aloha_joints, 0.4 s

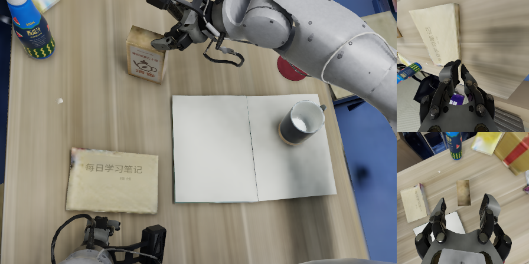R joints -7 -83 3 -50 -17 -19 34, 591 105 218, 33 66 -68, 90 -44 1, 81. L joints 32 -14 24 -136 94 -2 -52, 221 249 83, 44 -9 -89, -88 16 -45, 0. Camera 168 184 859, 29 -18 -94, -12 -98 15
[0.552, -0.240, 0.418, -2.370, 1.636, -0.039, -0.906, 0.00, -0.128, -1.451, 0.054, -0.872, -0.296, -0.327, 0.599, 0.67]

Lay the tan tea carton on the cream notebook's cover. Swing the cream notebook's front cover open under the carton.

[0.560, -0.272, 0.420, -2.334, 1.636, -0.021, -0.902, 0.00, -0.146, -1.505, 0.053, -0.783, -0.313, -0.358, 0.565, 0.67]
